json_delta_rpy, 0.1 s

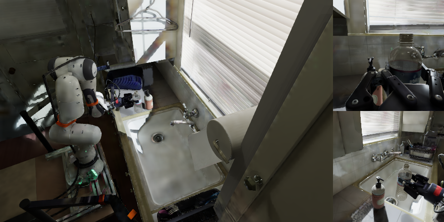R 429 279 186, 95 -28 11, -28 -96 -1, 63. Camera 132 -757 1091, 33 64 -70, 89 -46 0

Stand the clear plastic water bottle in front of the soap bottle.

{"arm": {"position": {"x": -0.6, "y": 8.7, "z": -11.7}, "rotation": {"roll": -0.2, "pitch": 0.1, "yaw": 0.9}}}
